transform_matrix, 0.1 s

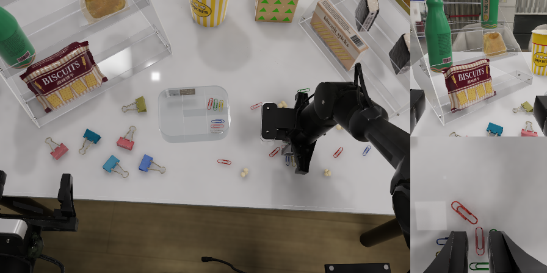R 315 -155 24, 0 20 -98, 100 -5 0, 14. L 180 289 178, 100 -1 -3, -1 -100 -6, 90. Camera 7 6 850, 36 1 -93, 4 -100 0
right matrix: 0.047 0.999 0.005 0.315 0.978 -0.047 0.202 -0.155 0.202 -0.005 -0.979 0.024; gripper: 0.014
left matrix: 0.034 -0.015 0.999 0.180 -0.061 -0.998 -0.013 0.289 0.998 -0.061 -0.035 0.178; gripper: 0.090

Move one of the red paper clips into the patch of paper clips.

right matrix: 0.222 0.974 0.043 0.315 0.952 -0.226 0.206 -0.154 0.210 -0.005 -0.978 0.034
